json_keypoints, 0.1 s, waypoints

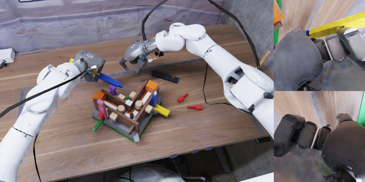R 673 -24 116, 0 7 -100, -76 -65 -4, 25, tips -31 -140 247, -30 -176 249, -8 -135 151, 11 -139 143, 32 -146 135. L 622 123 190, 22 0 -98, 90 -38 20, 20, tips -20 152 238, -20 180 239, 0 141 147, 18 144 139, 35 150 128. Camera 48 86 883, 55 -12 -83, -21 -98 0
{"right": {"points": [673.4, -31.8, 235.4, 690.7, -9.0, 116.6, 656.2, -38.6, 114.6], "thumb": [-30.9, -140.2, 246.9], "index": [-30.0, -176.0, 249.3], "middle": [-8.2, -134.8, 151.4], "ring": [11.0, -138.5, 142.9], "little": [32.3, -146.0, 135.2]}, "left": {"points": [595.6, 122.5, 307.5, 640.1, 115.1, 194.5, 604.0, 130.1, 186.4], "thumb": [-20.3, 152.5, 238.2], "index": [-19.8, 180.3, 239.0], "middle": [0.2, 141.2, 146.5], "ring": [17.9, 144.5, 138.6], "little": [35.4, 150.0, 128.3]}}

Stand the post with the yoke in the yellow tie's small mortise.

{"right": {"points": [673.1, -31.7, 236.2, 690.0, -9.1, 117.5, 656.2, -38.0, 115.5], "index": [-30.0, -176.1, 249.4], "middle": [-8.3, -134.9, 151.3]}, "left": {"points": [569.5, 75.2, 326.7, 615.8, 88.2, 216.3, 599.2, 98.6, 212.4], "thumb": [-20.3, 152.4, 238.2], "index": [-20.0, 181.1, 239.2], "ring": [17.9, 144.5, 138.5]}}
